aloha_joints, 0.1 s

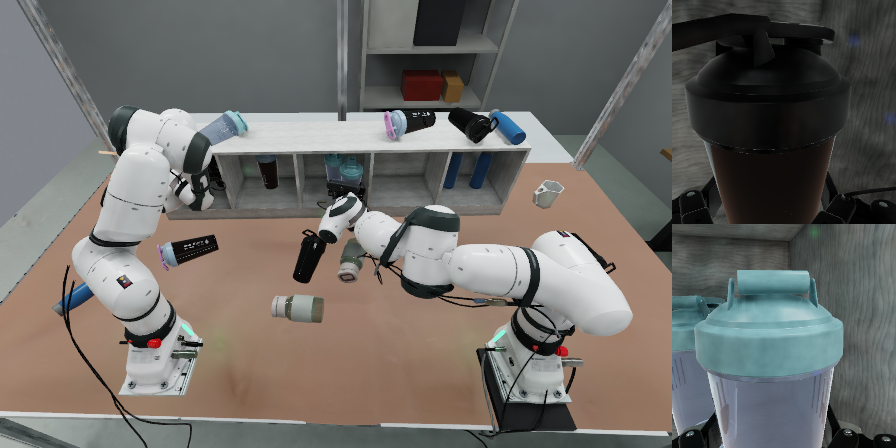R joints 93 78 -60 -85 -52 143 134, 639 -35 143, 96 -26 -8, -26 -97 0, 77. L joints -38 39 45 -127 -156 114 144, 716 537 155, 93 -31 -21, -31 -95 3, 77. Camera -441 -3 967, 71 2 -70, 2 -100 -1
[-0.669, 0.677, 0.794, -2.210, -2.719, 1.994, 2.507, 0.87, 1.623, 1.356, -1.039, -1.477, -0.902, 2.488, 2.341, 0.87]

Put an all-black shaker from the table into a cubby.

[-0.653, 0.724, 0.781, -2.165, -2.734, 2.020, 2.508, 0.42, 1.597, 1.392, -1.044, -1.436, -0.919, 2.515, 2.346, 0.41]
